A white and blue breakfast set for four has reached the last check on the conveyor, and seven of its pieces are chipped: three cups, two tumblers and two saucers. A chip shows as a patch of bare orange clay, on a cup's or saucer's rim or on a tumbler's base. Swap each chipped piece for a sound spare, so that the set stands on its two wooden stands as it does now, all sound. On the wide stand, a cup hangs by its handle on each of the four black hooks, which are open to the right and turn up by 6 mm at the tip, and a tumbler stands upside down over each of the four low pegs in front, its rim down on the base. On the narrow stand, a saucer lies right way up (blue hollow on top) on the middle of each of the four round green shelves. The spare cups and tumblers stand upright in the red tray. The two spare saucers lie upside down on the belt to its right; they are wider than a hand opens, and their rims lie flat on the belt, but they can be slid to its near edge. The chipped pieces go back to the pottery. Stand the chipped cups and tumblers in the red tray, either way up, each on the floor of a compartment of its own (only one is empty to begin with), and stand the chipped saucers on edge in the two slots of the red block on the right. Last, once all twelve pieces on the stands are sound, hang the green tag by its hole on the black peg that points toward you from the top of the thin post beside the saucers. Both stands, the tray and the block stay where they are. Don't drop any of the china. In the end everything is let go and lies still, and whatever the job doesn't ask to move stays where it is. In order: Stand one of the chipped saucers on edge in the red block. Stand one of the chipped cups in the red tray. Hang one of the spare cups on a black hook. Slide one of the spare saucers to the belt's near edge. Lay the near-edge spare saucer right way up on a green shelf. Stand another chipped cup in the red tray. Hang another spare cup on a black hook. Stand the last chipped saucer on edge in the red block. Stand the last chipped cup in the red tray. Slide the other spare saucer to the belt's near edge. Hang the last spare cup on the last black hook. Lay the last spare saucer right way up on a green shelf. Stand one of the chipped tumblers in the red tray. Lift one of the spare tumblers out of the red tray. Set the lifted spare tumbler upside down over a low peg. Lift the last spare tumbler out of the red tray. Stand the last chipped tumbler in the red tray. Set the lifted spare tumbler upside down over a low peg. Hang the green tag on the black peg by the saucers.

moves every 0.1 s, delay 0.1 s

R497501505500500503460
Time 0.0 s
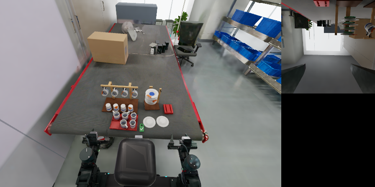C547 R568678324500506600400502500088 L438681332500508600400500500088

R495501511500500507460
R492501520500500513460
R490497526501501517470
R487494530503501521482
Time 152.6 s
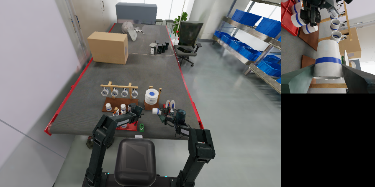C547 R541690376432524569502406535050 L490716387491573567401500487046

hold
hold
L500505500
L500510501
L499515501
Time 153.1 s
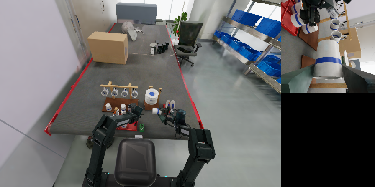C547 R541690376432524569502406535050 L491717387491573568401500487046

L499517500
L499516501
L499514502
L499508501
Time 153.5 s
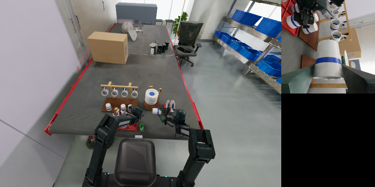C547 R541690376432524569502406535050 L491723387491573568401500487046

L499504500
L499502501500500500514
L499501501500500500513
L499502500500500500509
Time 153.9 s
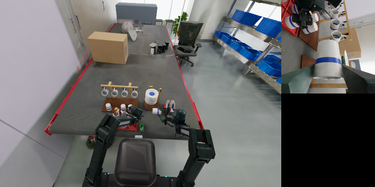C547 R541690376432524569502406535050 L490723387491573568401500487057

L498502500
L499502500
L500502499
L501494496
L502485492
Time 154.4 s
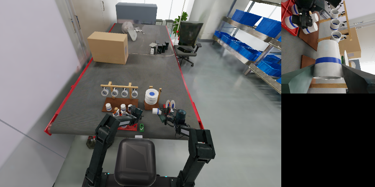C547 R541690376432524569502406535050 L490723387491573568401500487058

L502478490500500498512
L502476490500500495512
L498481491499499489507
L497485492497499484500
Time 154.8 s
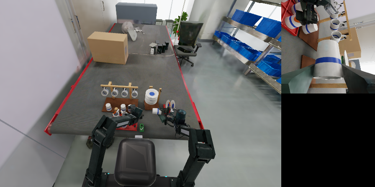C547 R541690376432524569502406535050 L490717384493573568401503487069

L497485493497498480500
L498483493498498478500
L500482492498499477500
L501480493498499477500
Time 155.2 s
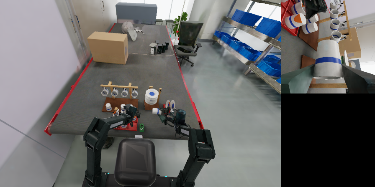C547 R541690376432524569502406535050 L488712381508576565405525483069

L501480493498499477500
L500480493498499477500
L500480493499499477500
L500479493499499477500
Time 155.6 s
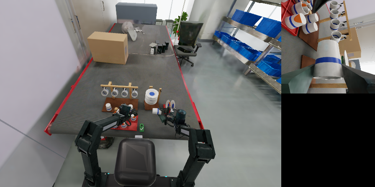C547 R541690376432524569502406535050 L487706378529573562417552479069

L501479493499500477500
L501478493499500477500
L500478493499499477500
L500478493498499476500
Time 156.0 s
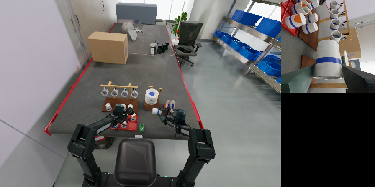C547 R541690376432524569502406535050 L485700375546564561435571475069

L500477493499500476500
L500477492499500477500
R490500500 L500476492499500477500
R479499501 L500476493499500477500
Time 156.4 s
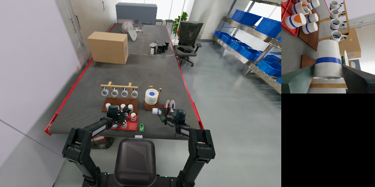C547 R540690376432524569502406535050 L484695373559553561454584470069

R468498501 L500478493499500479500
R464498502 L500479494500500482500
R465497503 L500481494500500484500
R465496504 L500482495500500486500
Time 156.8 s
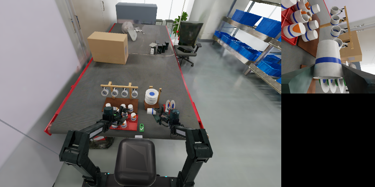C547 R528689376431525568501406535050 L483690371569540561476591467069

R464497504 L500484495500501487500
R467498504500501500490 L501484495501501488500
R478499504 L501487496501501491500
R483499504 L504489498502501494500
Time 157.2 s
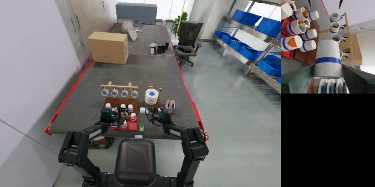C547 R514688376430524567501406535050 L482686370573530561491593465069

R483499504 L505491499501501495500
R483499503 L506493500501501495500
R486500502 L506495499501502496500
R490501503 L506496498501502497500
